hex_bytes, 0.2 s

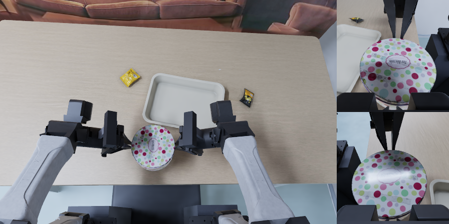R 46 707 192, -84 54 4, 6 1 100, 12. L -115 709 195, 85 53 6, 6 0 -100, 11. Camera 838, 2 91 41, 100 -2 0

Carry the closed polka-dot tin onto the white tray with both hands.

7B19417927EC813814D3B8516A18AC7B4800809D64
